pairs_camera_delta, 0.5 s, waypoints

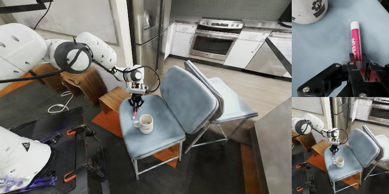R -83 105 847, -9 99 14, -99 -11 13, 17. Camera 695, -1 -70 -71

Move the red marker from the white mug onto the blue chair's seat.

position x=+1 y=-4 z=+2 rotation rx=+0.8 ry=-0.2 rz=+0.3 grip=-16
